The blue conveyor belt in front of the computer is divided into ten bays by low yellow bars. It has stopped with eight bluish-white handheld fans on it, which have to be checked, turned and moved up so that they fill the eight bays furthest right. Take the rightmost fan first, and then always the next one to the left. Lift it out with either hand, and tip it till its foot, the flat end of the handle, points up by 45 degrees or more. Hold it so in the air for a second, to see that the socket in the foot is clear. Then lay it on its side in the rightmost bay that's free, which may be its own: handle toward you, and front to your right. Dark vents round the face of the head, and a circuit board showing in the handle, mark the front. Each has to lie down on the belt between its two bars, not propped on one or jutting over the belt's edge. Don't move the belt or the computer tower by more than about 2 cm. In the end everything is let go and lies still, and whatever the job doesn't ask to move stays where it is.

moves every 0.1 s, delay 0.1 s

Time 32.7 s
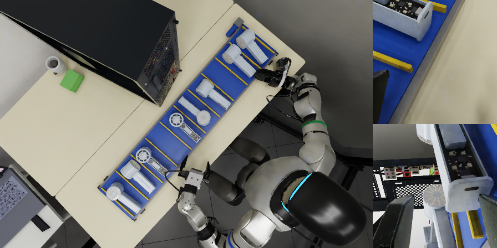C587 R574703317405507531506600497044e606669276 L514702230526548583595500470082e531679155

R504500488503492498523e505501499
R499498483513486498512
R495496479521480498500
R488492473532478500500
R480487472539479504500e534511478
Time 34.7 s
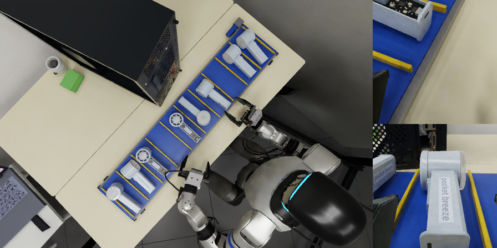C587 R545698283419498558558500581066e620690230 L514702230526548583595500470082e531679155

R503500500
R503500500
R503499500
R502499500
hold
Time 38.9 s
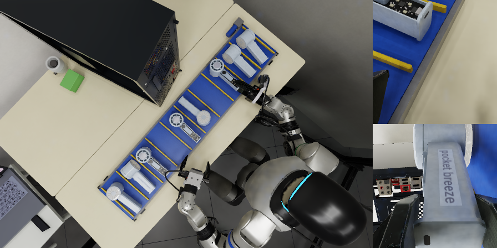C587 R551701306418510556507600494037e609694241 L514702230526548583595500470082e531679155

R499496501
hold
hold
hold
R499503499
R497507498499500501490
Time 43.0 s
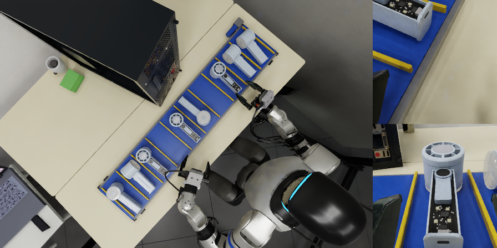C587 R556696300424504565565502576061e617692231 L514702230526548583595500470082e531679155

R503504500
R502503500
R501503500
R501502500
hold
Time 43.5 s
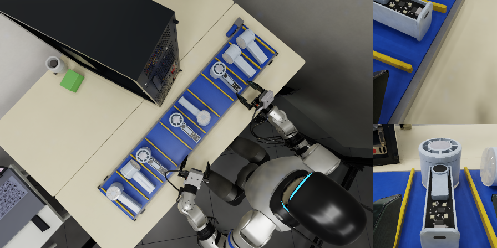C587 R557697300425505566566501575061e617692231 L514702230526548583595500470082e531679155

hold
hold
R497504502
R494509503
R489517506500501499500
R486522508
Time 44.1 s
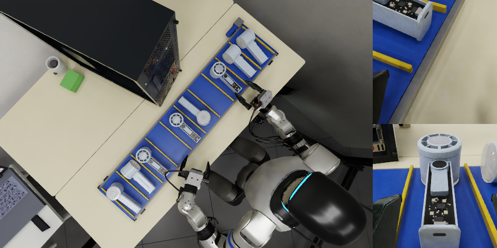C587 R556699301425505566566501575061e616692232 L514702230526548583595500470082e531679155

R488521508500501499485
R491518507500501499485
R495510504500500500462
R497504502500500500469
R498500500500500500482
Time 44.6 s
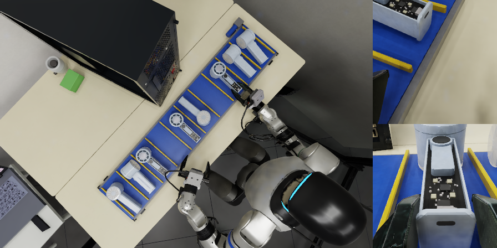C587 R552706303426506567567501574032e611694235 L514702230526548583595500470082e531679155

R499499501500500500488
R499499501500500500488
R499499501500500500488
R500492501501499499490
R502486501
R509478504507491491490
R515473507512483485490
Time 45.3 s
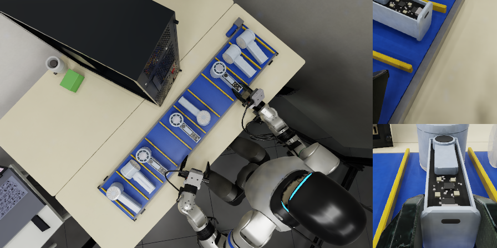C587 R553705304425509565565497576029e613692236 L514702230526548583595500470082e531679155

R520470510517477477490
R520470509518476475490
R520469510519476472490
R519468509518477471490
R517467508518479470490
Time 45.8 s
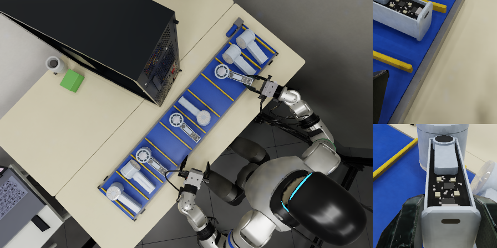C587 R561695307413529539525458587029e627682250 L514702230526548583595500470082e531679155

R516466506518480469490
R513466504518481468490
R512466503517482466490
R509469502514485468490
R506470501512488470490
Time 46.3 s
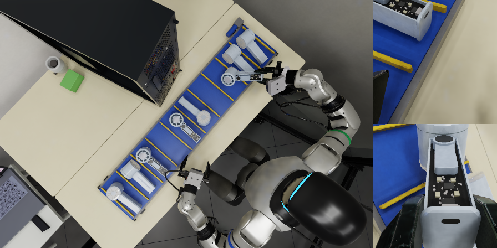C587 R566683307428566522467440573029e632662264 L514702230526548583595500470082e531679155

R504476501509492478490
R503481501506495484490
R502488503502498493490
R500489505
R500491506
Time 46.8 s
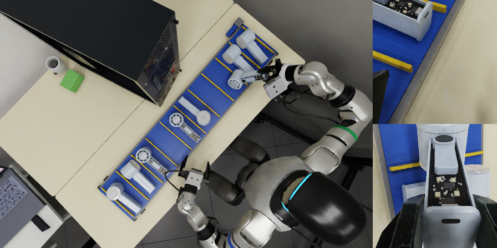C587 R568678305448583519440449561029e630648270 L514702230526548583595500470082e531679155

R499490506503502502490
R499489506503501503490
R499490505502501503490
R499494503
R500498502
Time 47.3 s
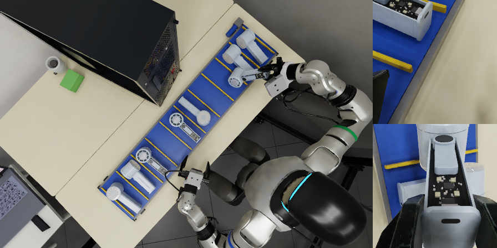C587 R568676306447582521441447561029e629648270 L514702230526548583595500470082e531679155

hold
hold
hold
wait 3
R498501502496504503490
R497503504492508507490
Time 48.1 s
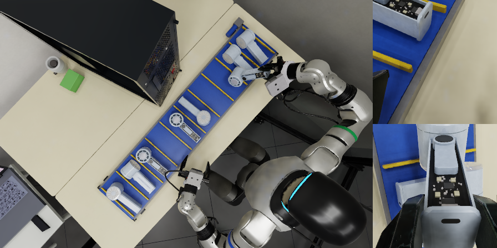C587 R568675307446582521442446562029e629648270 L514702230526548583595500470082e531679155

R497508507484516514490
R497513508477521520490
R497517508471525525490
R497518506468526527490
R497520504467525528490
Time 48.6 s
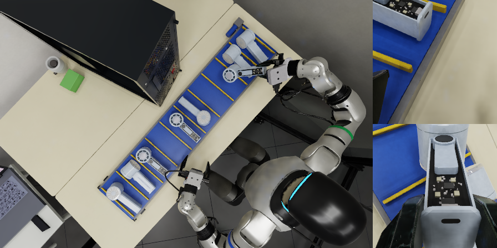C587 R566679310430569516478457588029e629656269 L514702230526548583595500470082e531679155

R496519502467524528490
R494517500467522529490
R492517498467521530490
R490516495467520530490
R488516494466519530490
